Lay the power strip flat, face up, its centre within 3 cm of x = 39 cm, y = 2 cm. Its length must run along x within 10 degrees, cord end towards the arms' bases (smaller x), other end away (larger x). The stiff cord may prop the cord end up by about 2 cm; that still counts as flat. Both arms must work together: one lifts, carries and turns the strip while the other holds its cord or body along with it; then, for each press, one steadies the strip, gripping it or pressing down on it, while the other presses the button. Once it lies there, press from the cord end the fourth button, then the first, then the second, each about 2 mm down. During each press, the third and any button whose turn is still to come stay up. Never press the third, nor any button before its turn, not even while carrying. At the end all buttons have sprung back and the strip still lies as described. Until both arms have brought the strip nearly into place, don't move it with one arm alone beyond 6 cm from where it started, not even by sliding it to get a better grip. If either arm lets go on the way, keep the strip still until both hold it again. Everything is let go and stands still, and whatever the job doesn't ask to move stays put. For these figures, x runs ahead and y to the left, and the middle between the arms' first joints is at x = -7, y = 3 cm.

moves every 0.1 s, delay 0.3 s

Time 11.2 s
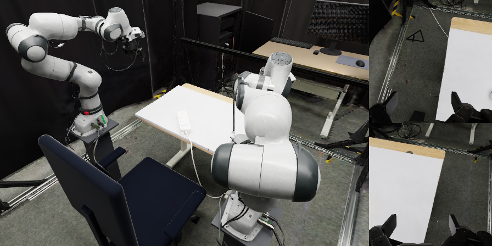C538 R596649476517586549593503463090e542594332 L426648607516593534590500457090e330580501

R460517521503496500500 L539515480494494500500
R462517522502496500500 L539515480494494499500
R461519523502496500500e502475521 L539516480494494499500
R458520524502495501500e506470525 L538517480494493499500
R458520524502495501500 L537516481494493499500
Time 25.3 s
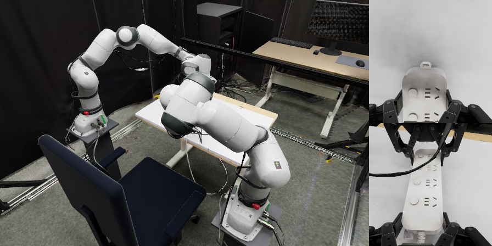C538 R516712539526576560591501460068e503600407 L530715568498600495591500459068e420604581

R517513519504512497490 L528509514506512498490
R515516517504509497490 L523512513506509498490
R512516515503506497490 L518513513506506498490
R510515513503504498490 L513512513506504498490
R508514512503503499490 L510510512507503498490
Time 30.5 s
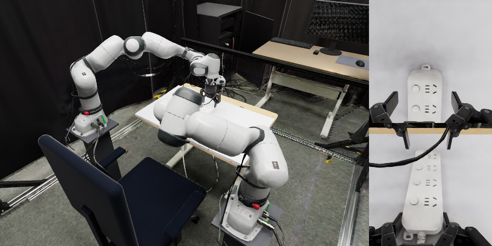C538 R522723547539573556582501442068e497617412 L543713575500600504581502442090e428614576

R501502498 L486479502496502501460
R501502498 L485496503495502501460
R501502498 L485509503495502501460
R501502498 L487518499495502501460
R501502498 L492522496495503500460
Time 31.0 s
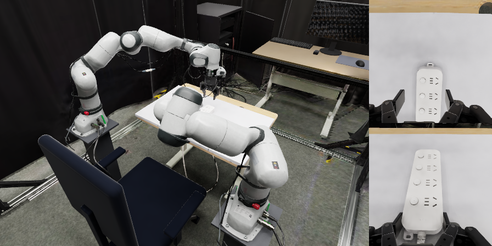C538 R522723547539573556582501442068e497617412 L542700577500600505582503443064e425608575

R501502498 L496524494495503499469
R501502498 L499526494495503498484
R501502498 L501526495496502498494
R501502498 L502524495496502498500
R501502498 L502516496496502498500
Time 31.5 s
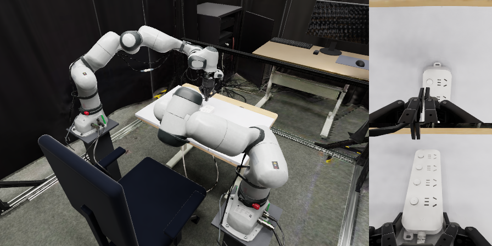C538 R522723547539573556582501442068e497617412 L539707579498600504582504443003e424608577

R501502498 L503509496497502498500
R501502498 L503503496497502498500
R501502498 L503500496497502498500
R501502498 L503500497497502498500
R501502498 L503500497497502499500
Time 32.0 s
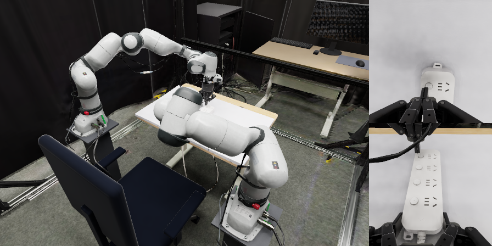C538 R522723547539573556582501442068e497617412 L538714579498600503582503443000e425610578

R501502498 L502500497497502499500
R501502498 L502500497497502499500
R501502498 L502500497497502499500
R501502498 L502500497497502499500
R501502498 L502504497497502499500
R501502498 L502507497497502499500
R501502498 L502510497
R500502498 L502512496
R500502498 L503512496
R500502498 L503512496
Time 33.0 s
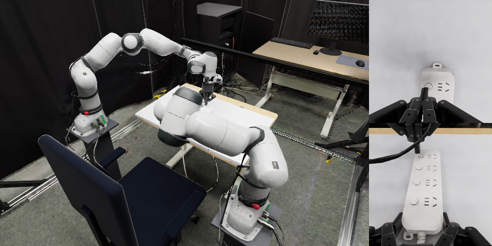C538 R522723547539573556582501442068e497617412 L538714579498600502581503442000e425611578

R501502498 L503511496
R500502498 L503511496
R500502498 L503508496
R500502498 L503507496
R500502498 L503507496
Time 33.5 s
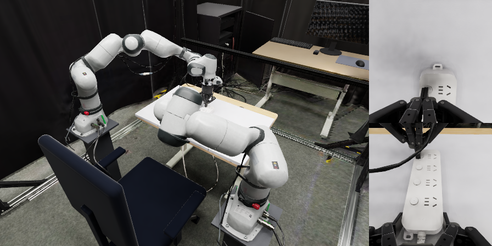C538 R522723547539573556582501442068e497617412 L538718579498600501581502441000e426612578

R500502498 L503507496
R500502498 L502506497
R500502498 L501506497
R500502498 L501506497
R500502498 L501506498
R500502498 L501506498
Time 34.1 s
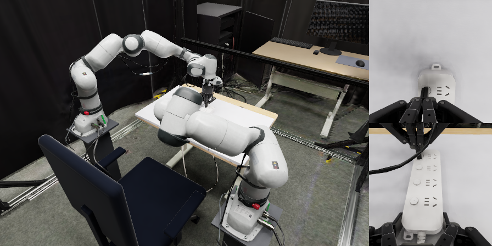C538 R522723547539573556582501442068e497617412 L539718578499600501581501441000e426612578

R500502498 L501506498
R500502498 L500506498
R500502498 L500506498
R500502498 L500506498
R500502498 L500506498
R500502498 L500506498
R500502498 L500506498
R500502498 L500506498
R500502498 L500506498
R500502498 L500506498
R500502498 L500489498
R500502498 L500472497
R500502498 L499458497
R500502498 L497446496
R500502498 L486448487
R500502498 L477454477
R500502498 L467469467
R500502498 L459481462
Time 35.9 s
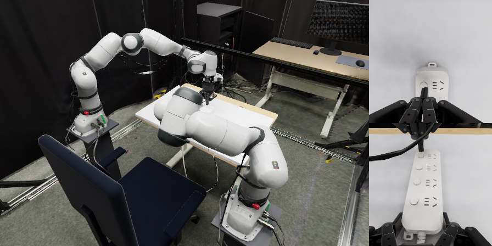C538 R522723547539573556582501442068e497617412 L540711577501600499581499441000e425609577

R500502498 L465489473502499502500
R500502498 L464492474
R500502498 L463493473
R500502498 L469492479
R500502498 L469497478
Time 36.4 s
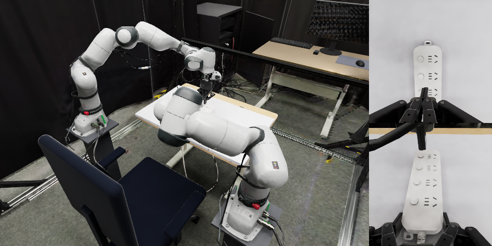C538 R522723547539573556582501442068e497617412 L534704565500600499579500439000e420599574

R500502498 L468501477501497500500
R500502498 L472512480
R500502498 L476518485
R500502498 L482514493
R500502498 L487511500502498500500
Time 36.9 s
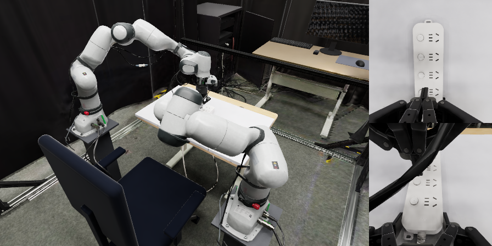C538 R523723547539573556582501442068e497617412 L527707556500600499580500439000e417594572

R500502498 L492510503503498500500
R500502498 L495505503503499500500
R500502498 L497501502503499499500
R500502498 L499498501503499499500
R500502498 L499497502503499499500
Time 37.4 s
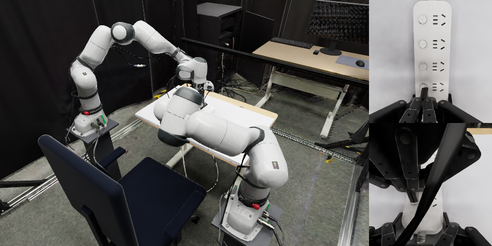C538 R523723547539573556582501442068e497617413 L522714553499600498580500440000e417593572

R500502498 L498496502503499499500
R500502498 L498496503503499500500
R500502498 L498496503503499500500
R500502498 L498496503503499500500
R500502498 L498496502503499500500
R500502498 L498496502503499500500
R500502498 L498500502503499500500
R500502498 L498503503503499500500
R500502498 L498506503503499500500
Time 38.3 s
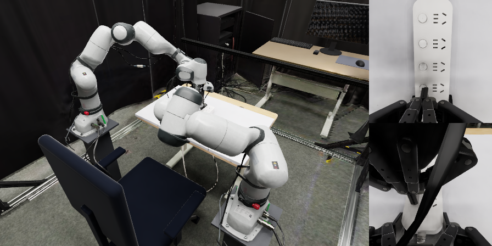C538 R523723547539573556582501442068e497617413 L522715552499600497580499440000e417594572

R500502498 L498508503503499499500
R500502498 L499509502503500499500
R500502497 L499509502
R500502497 L499508502
R500502497 L500508502
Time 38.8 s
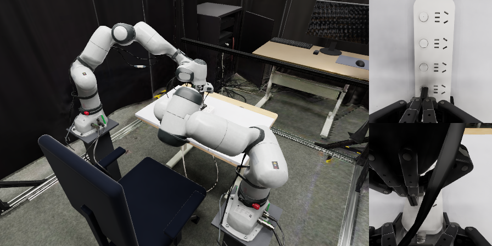C538 R523723547539573556582501442068e497617413 L522717553499600498581500441000e418594572

R500502498 L500507502
R500502497 L499507502
R500502498 L499507502
R500502497 L499507502
R500502498 L499507502
R500502498 L499507502
R500502497 L499507501
R500502497 L498507501
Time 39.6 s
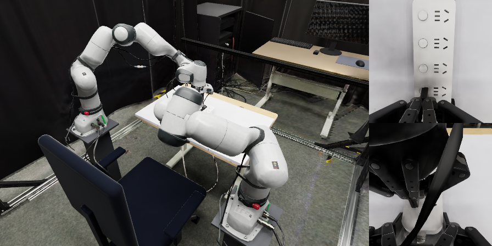C538 R523723547539573556582501442068e497617413 L522718553499600499580500440000e418595572

R500502497 L498507501
R500502497 L498507501
R500502497 L498507501
R500502497 L498507501
R500502497 L498507501
R500502497 L498507501
R500502497 L498507501
R500502497 L498507501
R500502497 L498507501
R500502498 L498507501
R500502497 L498507501
R500502497 L498488501
R500502497 L498470501
R500502497 L500460505
R500502497 L502451508
R500502497 L506459516
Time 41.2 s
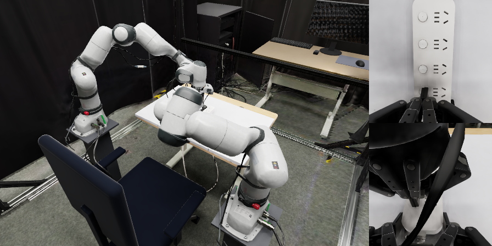C538 R523723547539573556582501442068e497617413 L522718553500600500580500441000e418595572

R500502497 L511470524
R500502497 L511491522498501502500
R500502497 L509506517497501502500
R500502497 L506510507496501502500
R500502497 L504513500496501502500
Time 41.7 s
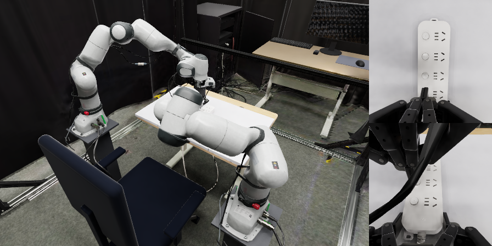C538 R523723547539573556582501442068e497617413 L526709559502600503581501441000e417592571

R500502497 L505511497497501501500
R500502497 L505503497
R500502497 L506497498
R500502497 L506492499
R500502497 L506490500
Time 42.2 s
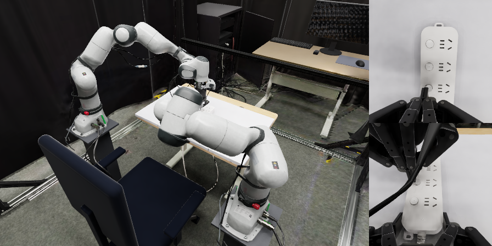C538 R523723547539573556582501442068e497617413 L526715562500600502582501442000e419596573

R500502497 L505490500
R500502497 L504490500
R500502497 L503492499
R500502497 L501493499
R500502497 L500494499
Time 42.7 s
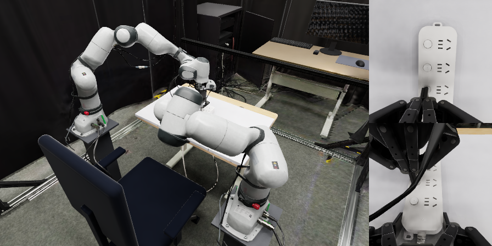C538 R523723547539573556582501442068e497617413 L527716562500600501581501442000e420597573

R500502497 L500494499
R500502497 L500497499
R500502497 L500501499
R500502497 L500503499
R500502497 L501505498
R500502497 L502506498
R500502497 L502505499
R500502497 L503506499
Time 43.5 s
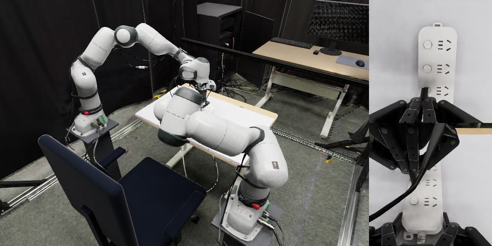C538 R523723547539573556582501442068e497617413 L527717562500600501581501442000e420598573

R500502497 L503507499
R500502497 L502507499
R500502497 L502507499
R500502497 L502507499
R500502497 L502507499
R500502497 L502507499
R500502497 L502507499
R500502497 L502507499
R500502497 L502507499
R500502497 L502507499
R500502497 L502507499
R500502497 L502507499
R500502497 L502507499
R500502497 L502507499
R500502497 L502507499
R500502497 L502507499
R500502497 L502507499
R500502497 L502507499
R500502497 L502507499
R500502497 L502507499
R500502497 L502492499
R500502497 L502477499
R500502497 L502471499
R500502497 L499458498
R500502497 L496448497
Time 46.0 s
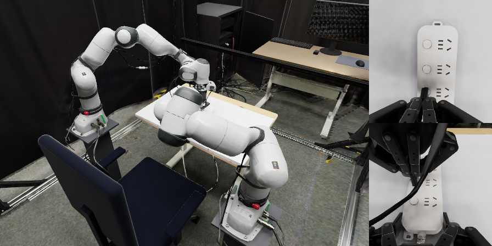C538 R523723547539573556582501442068e497617413 L527718562500600502581501442000e420598573

R500502497 L494451496498501502500
R500501498499500500521 L494451498498501502500
R500500499499500500521 L494454501498501502500
R500500499499500500521 L496459504498501502540
R500499500499500500517 L498462506498501502540
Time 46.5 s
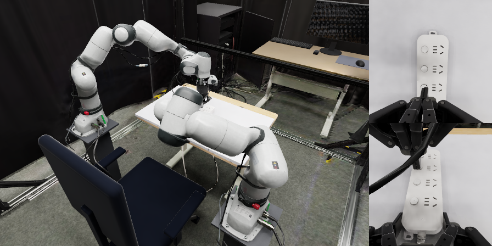C538 R523723547539573556582501442068e497617413 L530707563502600502581500442000e418595571

R498495501 L499466507497501502540
R496491502 L500468507497501502540
R492479499 L501470507497501502540
R490467496 L501472506497501502540
R489453492 L500475504497501502538
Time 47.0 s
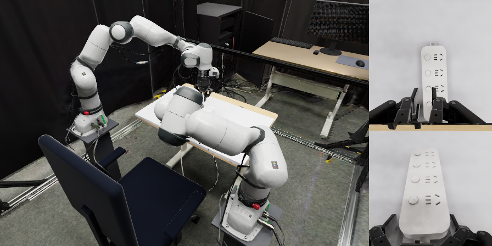C538 R524725547539574555581501441089e497617413 L531696566502600503581501442033e416591570

R488444487 L500478502496501502526
R489444482 L499482500496501502513
R492456480 L498485498496501502500
R495462478497500501500 L497488497496501502500
R499468479497500501500 L497490497496501502500
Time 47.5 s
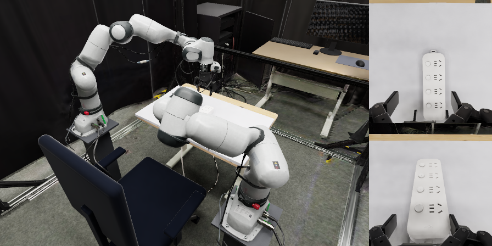C538 R521716548540572557581501442089e497615410 L533689570501600503581501442089e416591570

R500470480497500501500 L497491496497501502500
R500473481497500501500 L497491496497501502500
R500476481496500501500 L497491496497501502500
R500478482496500502500 L497492496497501502500
R501480482496500502500 L498492496496501502500
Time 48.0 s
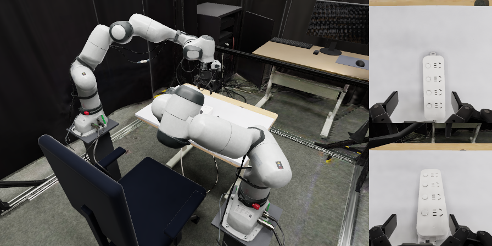C538 R519705546540571558582502442089e497610404 L534687570501600503581501442089e416591570

R501481483496500502500 L498492496496501502500
R501481482496500502500 L498492496496501502500
R501483482496499501500 L498492495496501502500
R501486483496499501500 L498493495497502502500
R502489483496499501500 L497493495497502502500
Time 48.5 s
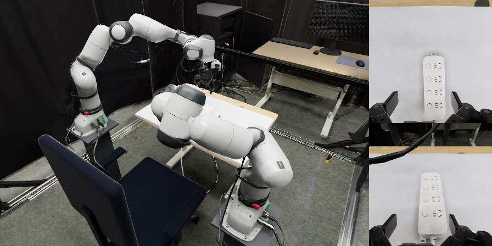C538 R518700546540571558581502442089e498608401 L534687571501600503581501442089e416591570

R502491484496500501500 L497493494497501502500
R503491485496500502500 L497493495497501502500
R503491485496500502500 L498493494497501501500
R502490485496500502500 L498493495497501501500
R502491485496500502500 L498493495497501501500
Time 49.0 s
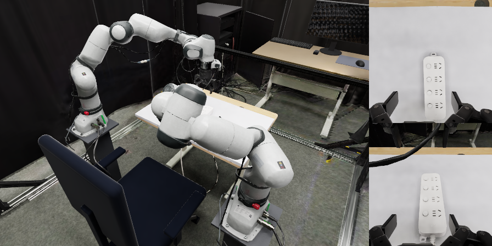C538 R518699545540571558581502442089e498607400 L534686571501600503581501442089e416591570

R502491485496499502500 L498493495497501501500
R502491485496499502500 L498493495497501501500
R502491485496499502500e508483491 L498493495497501501500
R501491486496499502500e508483491 L497494495497501501500
R501491486496499502500 L497495496
R501491486496499502500 L498496498
R501491486496499502500 L497497499
R501491486496499502500 L497498500
R500492486496500502500 L497498500
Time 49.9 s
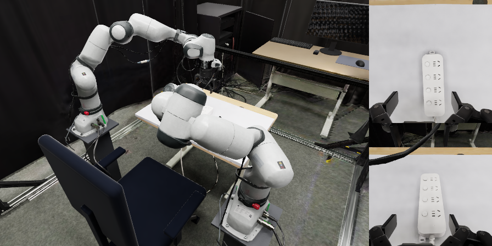C538 R518699545540571558581502442089e498607400 L534685570500600501581500441089e416591570

R499495489497500502500 L497498500
R498498493 L497498500
R499500497 L498498500
L498498500
hold
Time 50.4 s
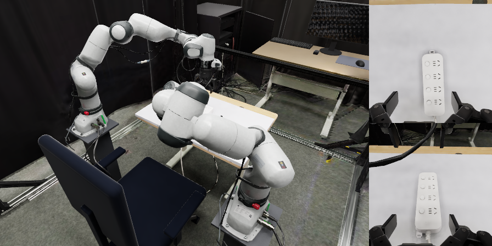C538 R518696542539573556582500442089e500604398 L534685570500600501581500441089e416591570

hold
hold
hold
hold
hold
hold
